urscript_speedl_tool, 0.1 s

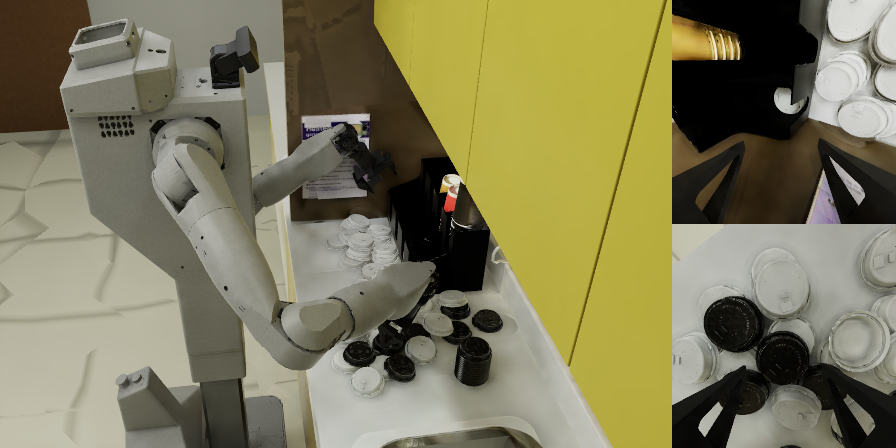R 142 1239 1326, -30 94 16, 44 -1 90, 89. L 150 1134 1890, 56 82 14, -81 58 -11, 88. Camera 1305, 0 56 83, 100 0 0

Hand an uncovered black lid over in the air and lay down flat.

speedl(in_tool([-0.007, 0.003, 0.016, 0.02, 0.02, 0.01]), a=5) # right
rq_move(0) # right
speedl(in_tool([0.000, 0.000, 0.000, 0.00, 0.00, 0.00]), a=5) # left
rq_move(0) # left
